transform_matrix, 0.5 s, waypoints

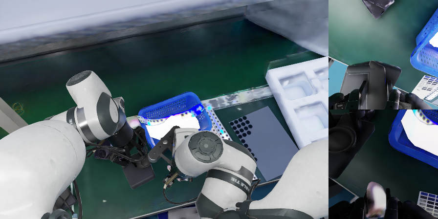R 258 36 150, 16 10 -98, 52 -85 0, 29. L 330 141 161, -39 -25 -89, 54 -84 0, 39. Camera 37 141 1045, 44 -13 -89, -29 -96 0
right matrix: 0.839 0.520 0.158 0.258 0.510 -0.854 0.102 0.036 0.188 -0.005 -0.982 0.150; gripper: 0.029
left matrix: 0.751 0.535 -0.386 0.330 0.475 -0.845 -0.247 0.141 -0.459 0.002 -0.889 0.161; gripper: 0.039

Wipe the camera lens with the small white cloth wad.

right matrix: 0.753 0.633 0.181 0.259 0.624 -0.774 0.108 0.040 0.209 0.031 -0.977 0.158; gripper: 0.000
left matrix: 0.751 0.536 -0.386 0.330 0.475 -0.844 -0.247 0.141 -0.458 0.002 -0.889 0.161; gripper: 0.000
